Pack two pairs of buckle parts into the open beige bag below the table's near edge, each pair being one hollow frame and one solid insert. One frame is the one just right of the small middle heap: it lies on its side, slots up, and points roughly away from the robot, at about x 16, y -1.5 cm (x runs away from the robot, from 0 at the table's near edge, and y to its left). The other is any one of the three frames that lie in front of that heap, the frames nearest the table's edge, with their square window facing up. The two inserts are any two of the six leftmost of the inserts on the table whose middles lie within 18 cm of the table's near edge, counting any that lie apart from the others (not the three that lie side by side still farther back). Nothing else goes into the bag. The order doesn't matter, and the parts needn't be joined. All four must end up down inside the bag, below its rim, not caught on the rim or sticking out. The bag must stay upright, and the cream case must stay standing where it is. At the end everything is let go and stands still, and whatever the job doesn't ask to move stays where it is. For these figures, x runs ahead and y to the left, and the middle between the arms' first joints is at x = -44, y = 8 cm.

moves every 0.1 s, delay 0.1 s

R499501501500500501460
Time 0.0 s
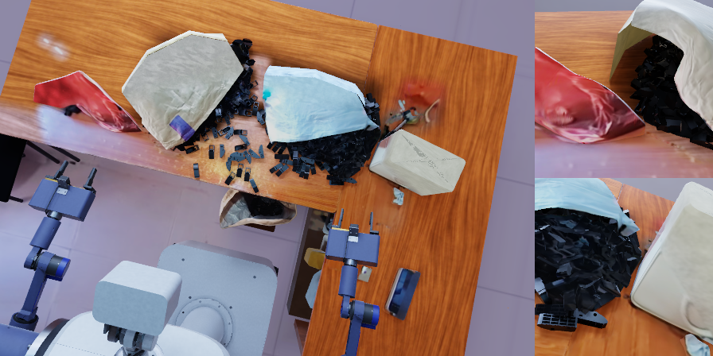C583 R566780255522534592595471488082e549765101 L354768291523533592597502475082e318758139

R499504500499500501460
R499505500499500500466
R498505500499500500483
R499503499499500500493
R500502498
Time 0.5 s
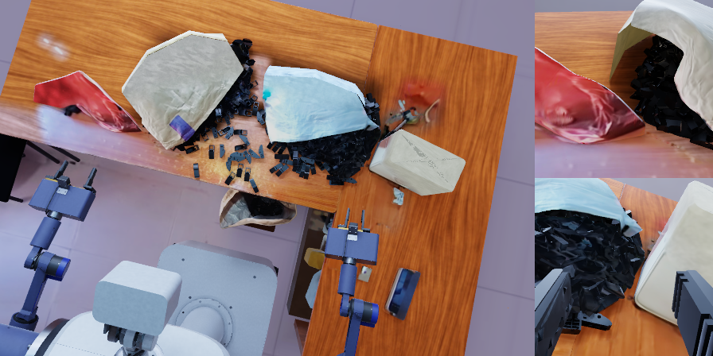C583 R565781256522534592595472488037e549765102 L354768291523533592597502475082e318758139

R500502498
R499502498
R500502498
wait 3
R498504502499500502500e501501503
R493514509497500506500e500506512
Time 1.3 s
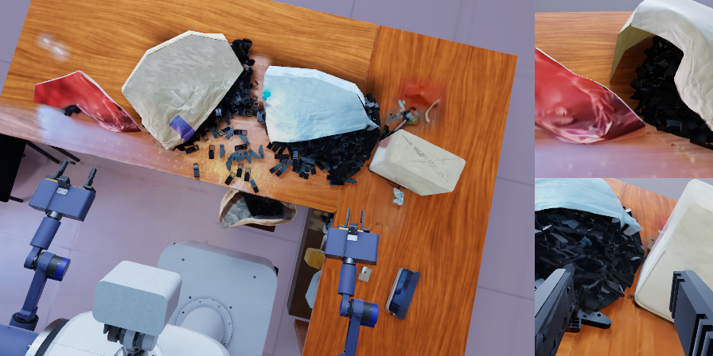C583 R565782256522535591595473488036e549766103 L354768291523533592597502475082e318758139

R484527518494500510500e498512524
R472538526491499514500e497515535
R456544534489497517500e496517546
R439546539487494519500e495517556
R423543540485491519500e495514564
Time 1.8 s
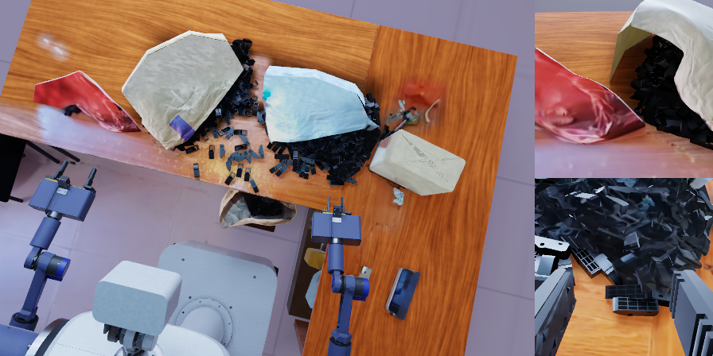C583 R545804271504556583600499496036e547772125 L354768291523533592597502475082e318758139

R410537537482488516500e496510571
R403530531481485512500e497504577
R402522521480483508500e498497578
R411516510480482503500e498490578
R426510502481482497500e498483576
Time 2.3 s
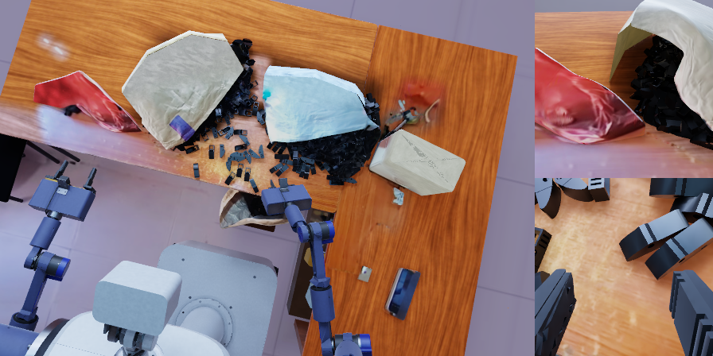C583 R495821284471580552596522519036e546773163 L354768291523533592597502475082e318758139

R445507494482483492500e498477572
R466503493484485488500e499473566
R485503493486488485500e499471558
R500500495489490484500e499472548
R509497498492493485500e499475538
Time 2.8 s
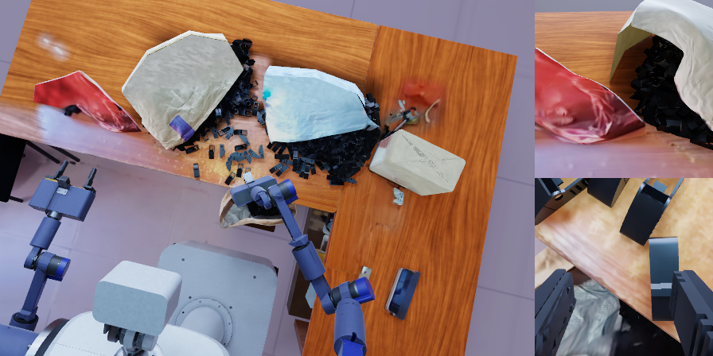C583 R479824279483597518592509539036e545761195 L354768291523533592597502475082e318758139

R511497499495496489500e500480527
R508498500497498493500e501488515
R503499501e499496506
hold
hold
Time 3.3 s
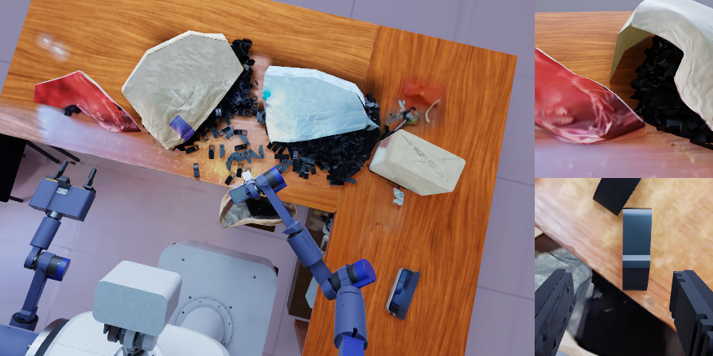C583 R481824279494599513591500542036e544754204 L354768291523533592597502475082e318758139

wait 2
R501515503e498503497
R504544506501500501500e492506494
R504549504e491507493
R502523500e494503497
R500504500
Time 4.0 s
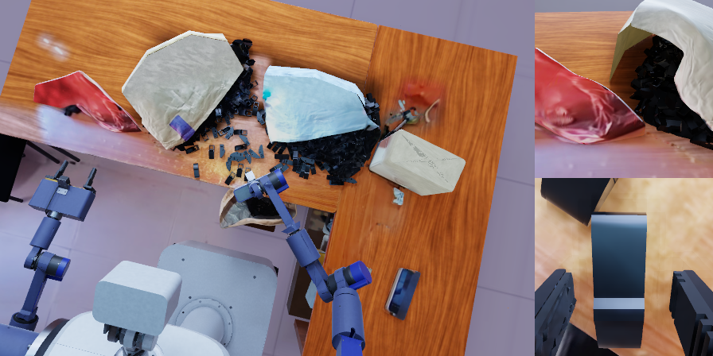C583 R483839280494599513591501542036e542756203 L354768291523533592597502475082e318758139

hold
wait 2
R500500500500500500494
R500500500500500500494
R500500500500500500489
R500500500500500500489
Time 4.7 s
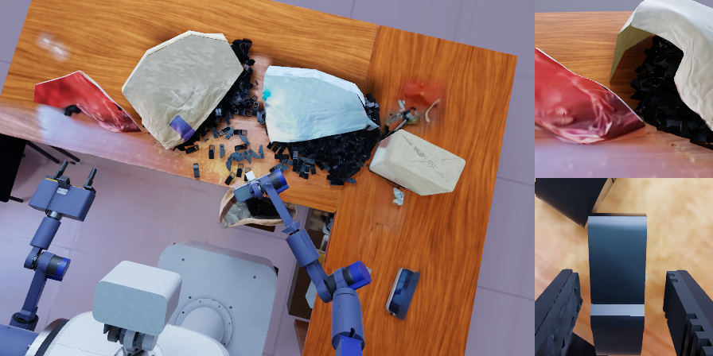C583 R483839280493599513591501542026e542756202 L354768291523533592597502475082e318758139

R500500500500500500489
R500500500500500500489
R500500500500500500490
R500500500500500500492
R500500500500500500492
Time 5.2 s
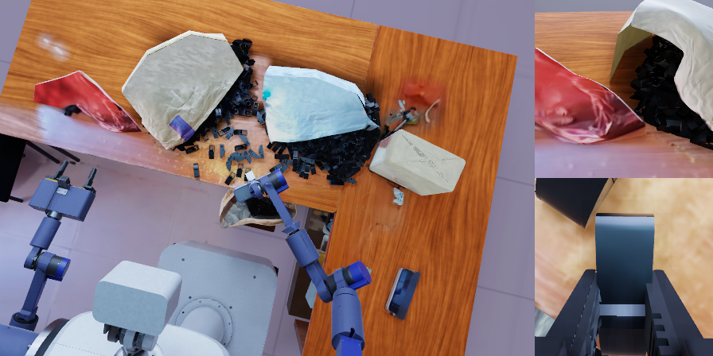C583 R483839280493599513591501542014e542756202 L354768291523533592597502475082e318758139

R500500500500500500495
R500500500500500500504
R501494499
R502488499
R502492499
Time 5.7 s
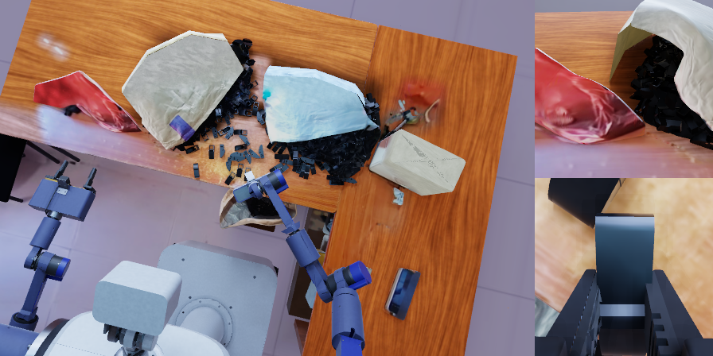C583 R483836280493599513591501542014e542756203 L354768291523533592597502475082e318758139

R501492499
R500488499
R500487499
R500487499
R500486500
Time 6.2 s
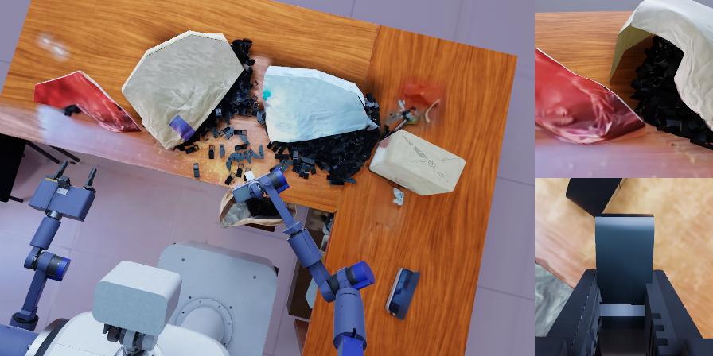C583 R483830280493599513591501542014e544756203 L354768291523533592597502475082e318758139

R500492500
R500498500
hold
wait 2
R500501496500501498500e498502498
R498504486502502495500e496508490
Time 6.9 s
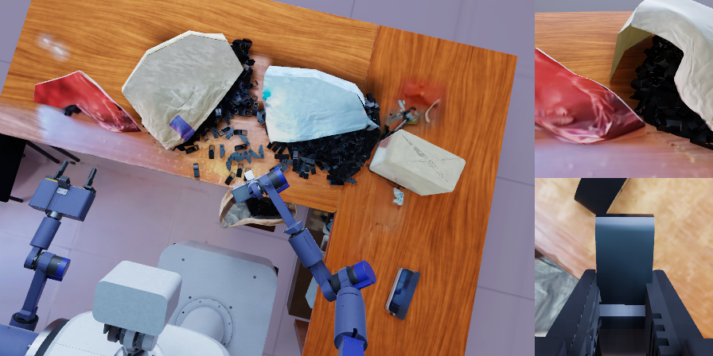C583 R483828279494599513591500541014e544756202 L354768291523533592597502475082e318758139

R495506474505503493500e495516478
R492504466508504492500e493521469
R490498463511506492500e492523464
R489490464513507494500e491521462
R489486468512507497500e492518464
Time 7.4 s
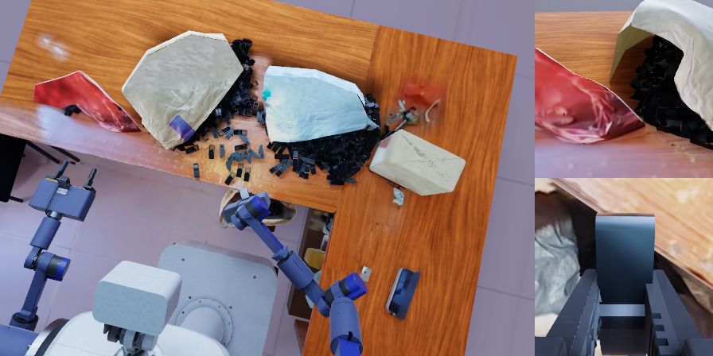C583 R480828265509596528593482531014e541764190 L354768291523533592597502475082e318758139

R491486475510507499500e493513471
R494490485506505500500e496507482
R498496494e499503493
hold
hold
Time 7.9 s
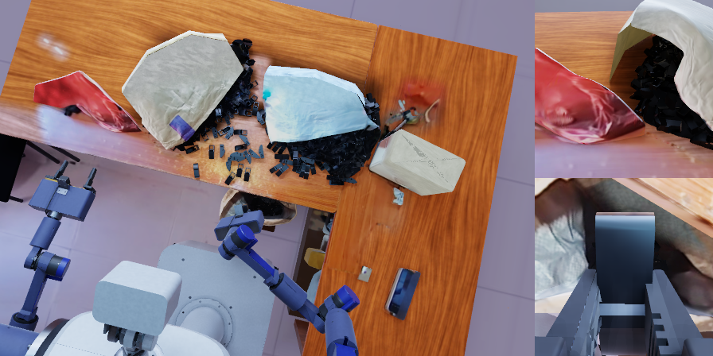C583 R477823255513592538595478520014e539769179 L354768291523533592597502475082e318758139

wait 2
R499502500e500500500
R497510502498499501500e499499503
R495520505496499502500e499498506
R495529506495500502500e497497509
R494535507494500503500e496496511
R494540507493501504500e495495513
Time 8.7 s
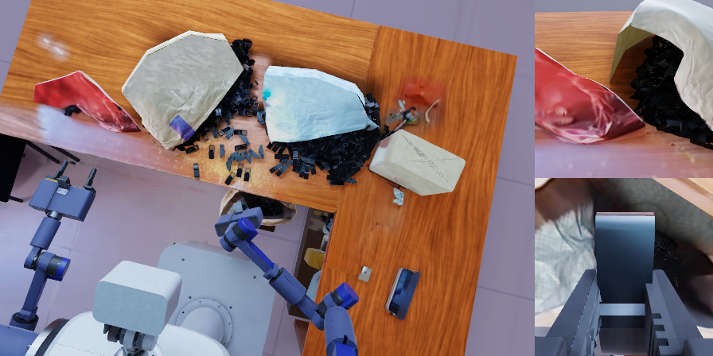C583 R475836257510595531596483522014e537768183 L354768291523533592597502475082e318758139

R496544506492503505500e495494515
R498546505492504505500e494493515
R501546505492505506500e494493516
R503544504492507506500e494492516
R507542504493509506500e493492516
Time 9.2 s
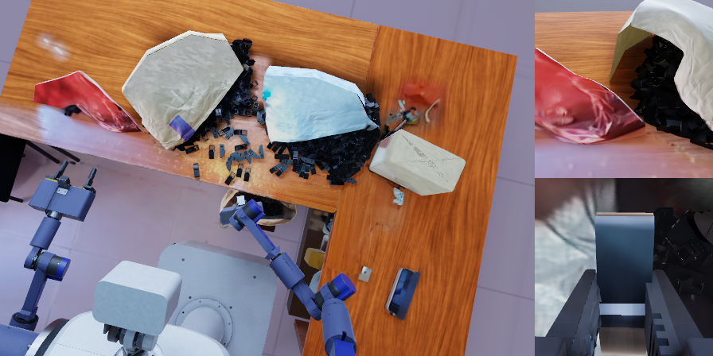C583 R474861260502599516599496515014e534764190 L354768291523533592597502475082e318758139

R509537504494510506500e494492515
R512533503495510504500e494492514
R512528503497510504500e495492512
R512523503498509503500e496493511
R512518502498508502500e495494509
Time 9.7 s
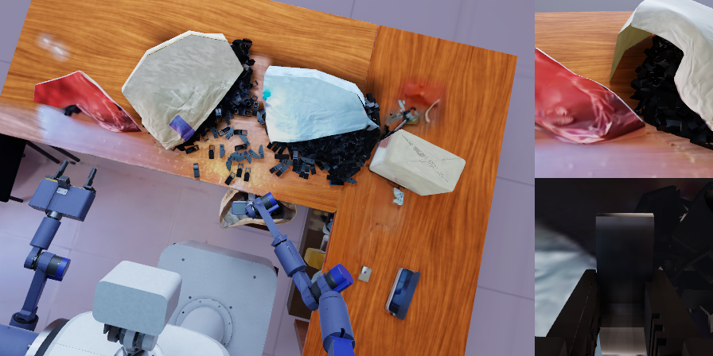C583 R480877262495600508600505498014e532761197 L354768291523533592597502475082e318758139

R508512502498506502500e496496507
R505507502499503501500e497497504
R501502501e499499501
hold
hold
